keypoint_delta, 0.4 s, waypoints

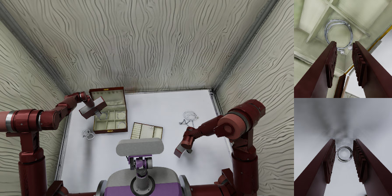R 226 1105 212, 0 99 -14, -67 -10 -74, 21. L -353 1052 457, -1 100 8, -80 4 -60, 19. Camera 1142, -1 87 49, 100 1 0

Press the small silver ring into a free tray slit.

R429497541375480532404473525 L500500499497500500504499505
